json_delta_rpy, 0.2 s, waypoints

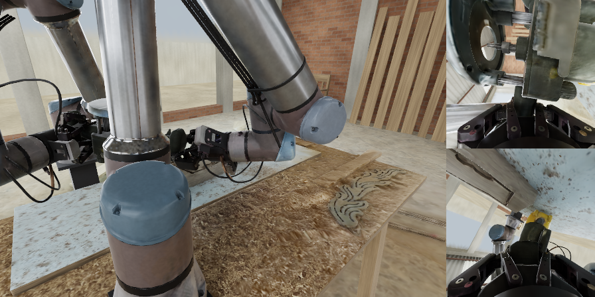R 175 -105 169, -54 83 -14, -75 -55 -38, 61. L 28 74 210, 81 58 0, 2 -3 -100, 39. Camera -92 -663 399, 58 73 -36, 78 -63 -1

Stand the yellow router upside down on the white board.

{"right": {"position": {"x": -0.1, "y": 0.1, "z": 3.4}, "rotation": {"roll": -1.6, "pitch": -1.2, "yaw": 0.0}, "grip": 0.24}, "left": {"position": {"x": -1.6, "y": 1.3, "z": -6.0}, "rotation": {"roll": -1.9, "pitch": -1.6, "yaw": 0.0}, "grip": 0.00}}
